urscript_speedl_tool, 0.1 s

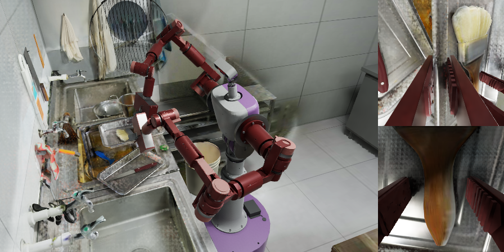R -240 811 1174, -22 97 -13, -54 -1 84, 53. L -250 805 1060, -41 72 55, -29 -68 67, 10. Base. Camera 970, 0 56 83, 100 0 0

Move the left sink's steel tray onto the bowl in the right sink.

speedl(in_tool([0.023, -0.002, -0.100, 0.00, 0.00, 0.00]), a=5) # right
rq_move(113) # right
speedl(in_tool([0.000, 0.000, 0.000, 0.00, 0.00, 0.00]), a=5) # left
rq_move(255) # left
set_base([0.000, 0.000, 0.00])
